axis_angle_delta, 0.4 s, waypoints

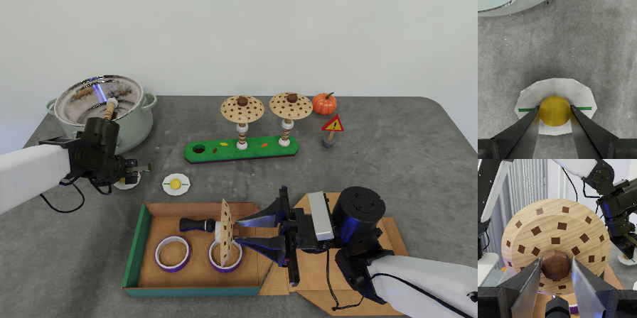R 273 -39 183, 0 100 -1, 100 0 -2, 26. L 492 262 39, 45 8 -89, 12 -99 -3, 26. Camera 73 -34 605, 65 0 -76, 0 -100 0

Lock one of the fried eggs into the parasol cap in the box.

right gripper: 0.0
left position: -2.2 -2.5 6.8; rotation: -0.43 -0.52 -0.73 14.9; gripper: 0.0
